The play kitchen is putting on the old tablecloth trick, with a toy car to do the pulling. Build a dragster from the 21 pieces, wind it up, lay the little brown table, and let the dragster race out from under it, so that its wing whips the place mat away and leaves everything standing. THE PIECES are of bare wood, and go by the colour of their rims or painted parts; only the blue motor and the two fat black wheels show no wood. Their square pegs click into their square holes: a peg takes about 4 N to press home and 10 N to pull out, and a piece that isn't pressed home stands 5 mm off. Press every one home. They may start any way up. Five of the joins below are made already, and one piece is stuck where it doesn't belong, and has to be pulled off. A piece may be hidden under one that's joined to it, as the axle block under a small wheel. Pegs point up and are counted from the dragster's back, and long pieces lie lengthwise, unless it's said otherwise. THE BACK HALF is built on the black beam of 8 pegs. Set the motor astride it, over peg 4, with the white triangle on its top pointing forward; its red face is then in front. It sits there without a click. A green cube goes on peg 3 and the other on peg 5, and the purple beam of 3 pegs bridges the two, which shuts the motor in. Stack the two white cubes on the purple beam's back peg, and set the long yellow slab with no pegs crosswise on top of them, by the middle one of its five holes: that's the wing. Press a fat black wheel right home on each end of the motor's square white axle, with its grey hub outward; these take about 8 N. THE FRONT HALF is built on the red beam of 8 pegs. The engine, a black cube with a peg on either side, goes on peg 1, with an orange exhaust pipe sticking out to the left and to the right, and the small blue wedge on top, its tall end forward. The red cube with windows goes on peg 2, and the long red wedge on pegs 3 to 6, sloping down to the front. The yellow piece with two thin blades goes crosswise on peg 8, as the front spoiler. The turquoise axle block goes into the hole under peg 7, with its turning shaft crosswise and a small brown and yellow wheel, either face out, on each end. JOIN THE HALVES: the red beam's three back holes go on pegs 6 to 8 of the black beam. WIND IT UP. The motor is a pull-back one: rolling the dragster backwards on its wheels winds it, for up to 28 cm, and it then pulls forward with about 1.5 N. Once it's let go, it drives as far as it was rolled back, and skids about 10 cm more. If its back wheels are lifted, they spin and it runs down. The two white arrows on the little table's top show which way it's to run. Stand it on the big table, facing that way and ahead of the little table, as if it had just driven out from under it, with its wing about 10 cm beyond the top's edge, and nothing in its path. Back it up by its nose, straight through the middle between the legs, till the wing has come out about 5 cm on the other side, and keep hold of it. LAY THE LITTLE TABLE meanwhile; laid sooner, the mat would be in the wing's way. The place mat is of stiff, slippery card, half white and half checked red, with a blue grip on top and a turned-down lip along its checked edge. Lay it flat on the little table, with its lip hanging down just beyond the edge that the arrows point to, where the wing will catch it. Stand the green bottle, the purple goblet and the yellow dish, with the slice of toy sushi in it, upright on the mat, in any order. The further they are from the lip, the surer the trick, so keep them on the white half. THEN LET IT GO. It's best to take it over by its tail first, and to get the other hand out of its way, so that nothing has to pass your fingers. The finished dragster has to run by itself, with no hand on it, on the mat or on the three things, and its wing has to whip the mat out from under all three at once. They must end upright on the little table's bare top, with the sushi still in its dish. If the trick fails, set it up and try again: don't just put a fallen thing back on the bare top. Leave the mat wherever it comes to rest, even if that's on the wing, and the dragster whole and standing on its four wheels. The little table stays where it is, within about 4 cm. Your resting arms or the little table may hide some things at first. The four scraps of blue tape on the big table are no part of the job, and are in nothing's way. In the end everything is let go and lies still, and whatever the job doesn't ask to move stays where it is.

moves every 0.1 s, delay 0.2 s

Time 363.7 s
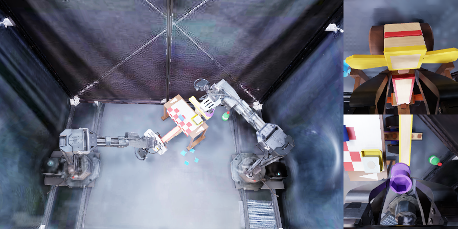C565 R555742376503600495428499431035 L498797352539586533434500576031

R455502507501491501490
R460515514501494502490
R472521515501497502490
R481520513
